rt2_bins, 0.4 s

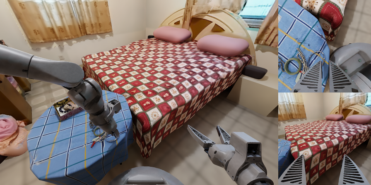R 338 -250 179, 93 2 -36, 0 -100 -4, 119. L 377 166 62, 14 -10 -98, -57 -82 1, 21. Base. Camera 46 26 613, 78 1 -62, 1 -100 -1

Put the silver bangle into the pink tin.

0 128 128 128 128 128 128 3 130 129 127 129 127 128 208 128 128 128
